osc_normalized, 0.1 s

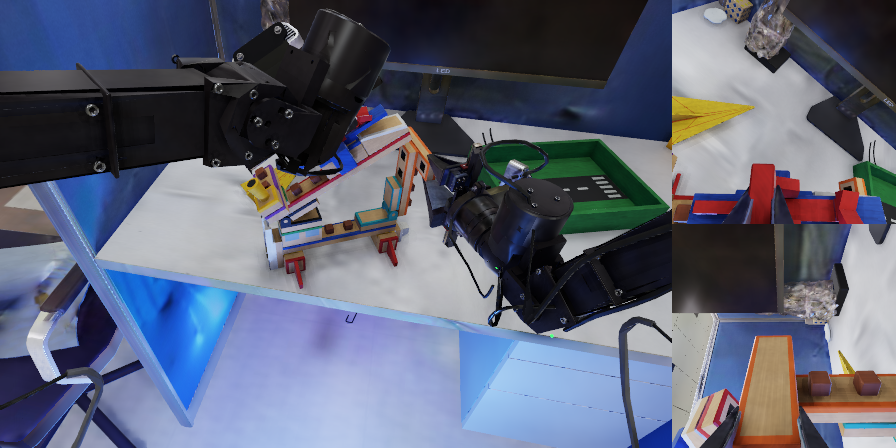R 420 -138 176, 93 37 0, 0 1 -100, 31. L 401 27 264, 90 2 -43, 25 -83 49, 11. Camera -57 8 536, 71 -2 -71, 0 -100 3

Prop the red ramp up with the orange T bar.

[0.000, 0.000, 0.000, 0.000, 0.000, 0.000, 1.00, 0.006, -0.020, -0.009, 0.029, 0.009, 0.000, 1.00]
